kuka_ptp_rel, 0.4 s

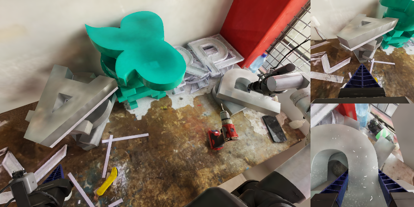R joints 69 -110 -51 -63 -109 51 -60, 304 -749 88, 28 -42 -86, -83 -56 0, 74. L joints 38 101 77 -130 90 54 54, 433 272 306, 82 -23 -52, -26 -97 1, 0. Camera 225 23 840, 40 -25 -88, -54 -84 0

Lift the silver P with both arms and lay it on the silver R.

R: PTP_REL {A1 0.85, A2 -0.49, A3 0.73, A4 -0.12, A5 -0.93, A6 -1.42, A7 0.06}
R: GRIP(32.3)
